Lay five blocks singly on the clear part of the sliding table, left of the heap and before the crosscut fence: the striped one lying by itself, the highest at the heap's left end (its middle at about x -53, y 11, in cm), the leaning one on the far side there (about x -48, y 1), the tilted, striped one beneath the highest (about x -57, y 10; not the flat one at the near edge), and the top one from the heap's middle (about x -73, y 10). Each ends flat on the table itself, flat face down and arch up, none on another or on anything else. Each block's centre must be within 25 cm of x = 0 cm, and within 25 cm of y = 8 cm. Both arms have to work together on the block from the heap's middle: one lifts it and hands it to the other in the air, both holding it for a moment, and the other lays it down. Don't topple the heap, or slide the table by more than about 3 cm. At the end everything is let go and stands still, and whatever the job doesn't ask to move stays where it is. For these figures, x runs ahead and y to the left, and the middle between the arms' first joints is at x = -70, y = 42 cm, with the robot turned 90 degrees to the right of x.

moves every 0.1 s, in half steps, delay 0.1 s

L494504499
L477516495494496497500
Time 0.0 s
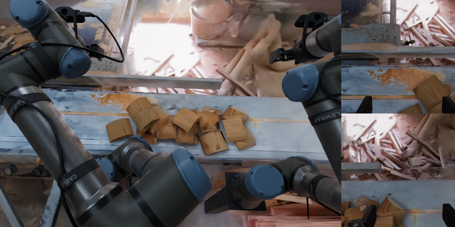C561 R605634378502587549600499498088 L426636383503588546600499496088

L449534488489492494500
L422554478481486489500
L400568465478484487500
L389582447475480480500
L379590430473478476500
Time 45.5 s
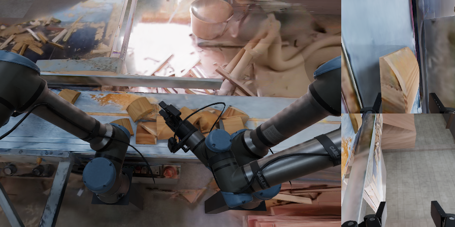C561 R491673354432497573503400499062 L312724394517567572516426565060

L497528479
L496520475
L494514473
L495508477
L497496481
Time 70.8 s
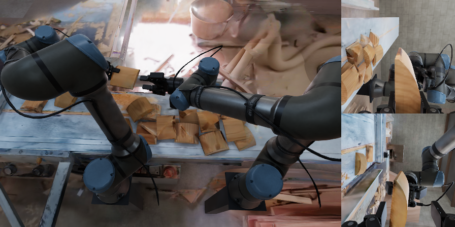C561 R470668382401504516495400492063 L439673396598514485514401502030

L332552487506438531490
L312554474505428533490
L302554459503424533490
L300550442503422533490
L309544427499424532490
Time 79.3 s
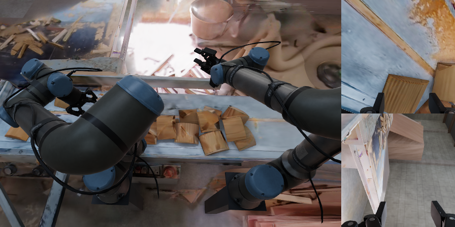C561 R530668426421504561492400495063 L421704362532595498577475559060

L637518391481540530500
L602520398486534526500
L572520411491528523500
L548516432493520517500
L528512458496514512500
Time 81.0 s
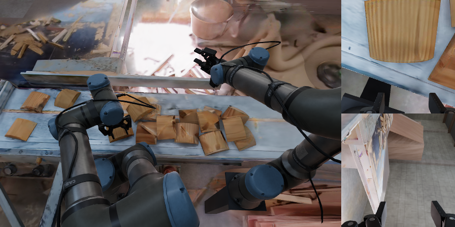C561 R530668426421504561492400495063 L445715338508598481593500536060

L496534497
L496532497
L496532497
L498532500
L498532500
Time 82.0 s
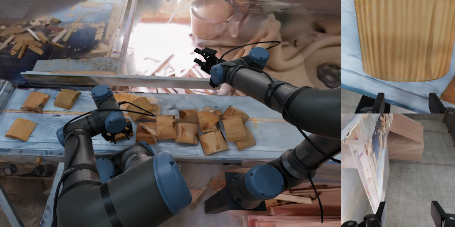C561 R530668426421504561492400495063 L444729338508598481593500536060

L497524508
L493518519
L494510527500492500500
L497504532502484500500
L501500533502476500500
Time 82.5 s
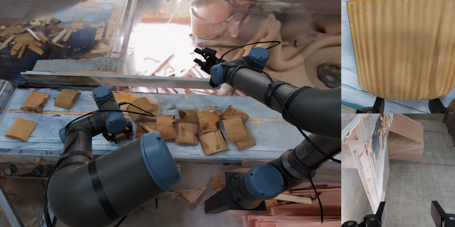C561 R530668426421504561492400495063 L443733341509598481592500540060

L501498533500474502500
L499498532500474502500
L499498534500474500500
L495500534502476500500
L491500533500480500500
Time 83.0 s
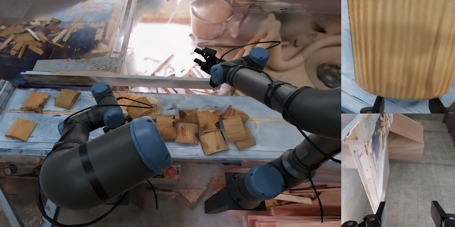C561 R530668426421504561492400495063 L443733348512598483582500558060

L483498530500488500500
L481498530
L478498529
L480500527
L478498527
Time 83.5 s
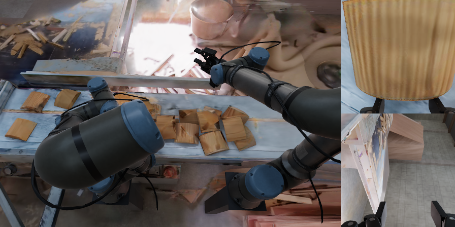C561 R530668426421504561492400495063 L439733354513598483578500562060

L480498527
L483498530502490502500
L489500533502480502500
L491500533502472500500
L491500533500472500500
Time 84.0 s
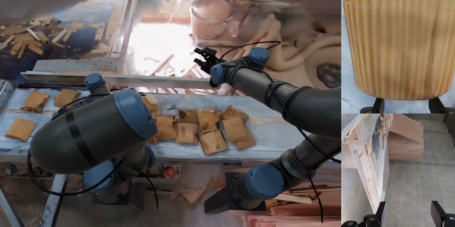C561 R530668426421504561492400495063 L436733361514598485572500569060

L489498531500472500500
L489498533500472500500
L487498530500472500500
L485500530500472500500
L483500530500472502500
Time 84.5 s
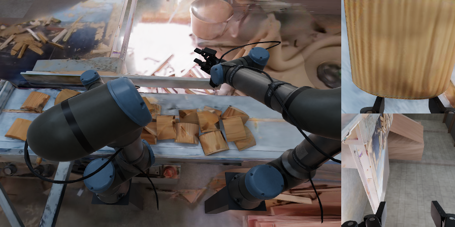C561 R530668426421504561492400495063 L434733367517598488555500583060

L483500530502472500500
L481498530502472500500
L482498528500472500500
L480498527500472500500
L480500525500472500500
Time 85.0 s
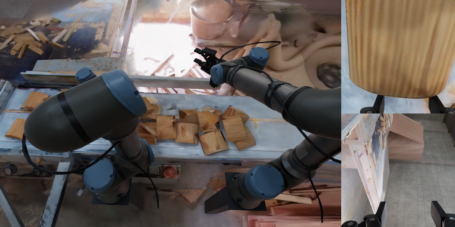C561 R530668426421504561492400495063 L430733373520598492536500593060

L476500525502472500500
L476500525500472502500
L474498523500472502500
L476498523500472500500
L473498520500474500500
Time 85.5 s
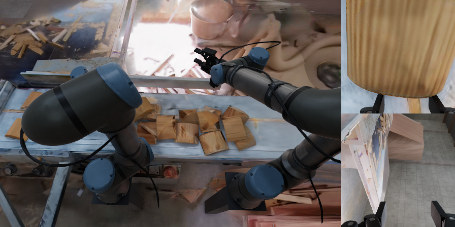C561 R530668426421504561492400495063 L425733378520598497514500599060

L473500520500476500500
L468500511500486500500
L467500507502494500500
L465498503
L465498503
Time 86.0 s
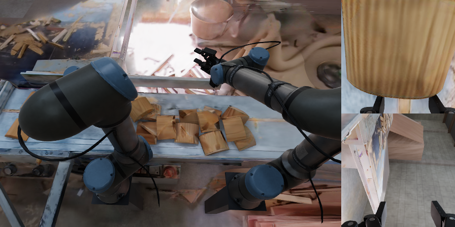C561 R530668426421504561492400495063 L418733380521598499504500600060

L465498503
L465500503
L465500503
L465500501
L478500501
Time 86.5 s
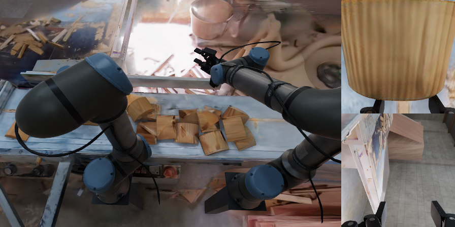C561 R530668426421504561492400495063 L411733381521598499504500600060

L484492502
L484482502
L488472502
L500468502
L510466501
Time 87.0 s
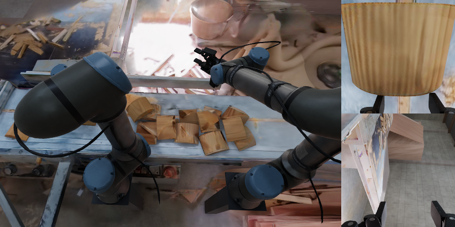C561 R530668426421504561492400495063 L408729381521598499504500600060

L512466502
L510466501
L510468501
L508476501
L504486503
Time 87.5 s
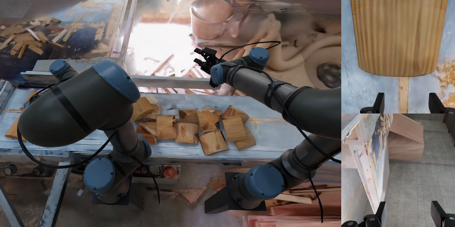C561 R530668426421504561492400495063 L411723380521598499504500600060

L502494502
L500496502
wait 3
L502510500500504500500
L506520499500508500500
L504532499500508500500
L502534498
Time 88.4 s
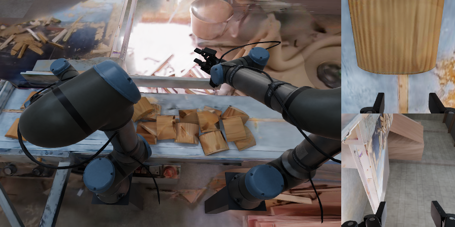C561 R530668426421504561492400495063 L411725380521598499507500600060

L500536498
L502534498
L498532498
L492532499
L482522501498496500500
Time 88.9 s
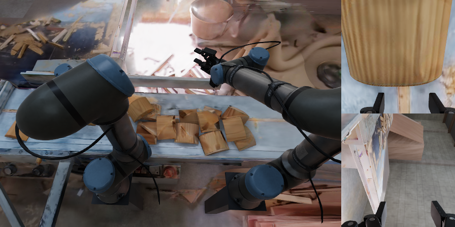C561 R530668426421504561492400495063 L411732381521598499508500600060

L473512502498492500500
L469502507500480500500
L468502509500472500500
L468500511500464500500
L468500509500466500500
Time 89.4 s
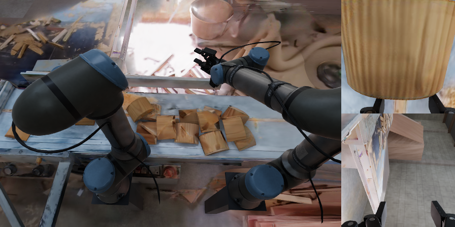C561 R530668426421504561492400495063 L405733382521598501492500600060

L469500507500466500500
L467502507500466500500
L465502505500464500500
L465502503500464500500
L467502501500466500500
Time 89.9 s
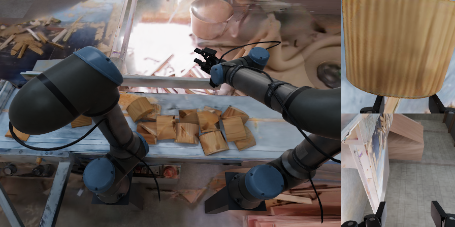C561 R530668426421504561492400495063 L397733384519598508465500594060

L468504497500466500500
L468504495500466500500
L469502493498466500500
L469502493498466500500
L469502491500466500500
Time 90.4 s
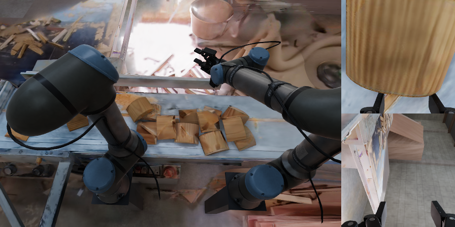C561 R530668426421504561492400495063 L390733383517598512441500581060

L467504491500468500500
L471502490500468500500
L472502486500478500500
L475502480500486500500
L477502476
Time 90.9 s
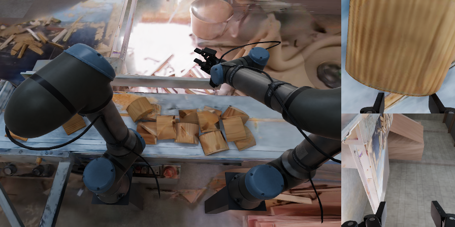C561 R530668426421504561492400495063 L383733381514598515426500567060

L479500475
L480502473
L479502475
L479502475
L479500475
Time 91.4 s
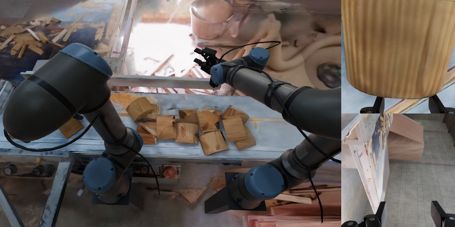C561 R530668426421504561492400495063 L378733375514598515426500567060

L480502473
L480502473
L488502482
L497490493
L506478503
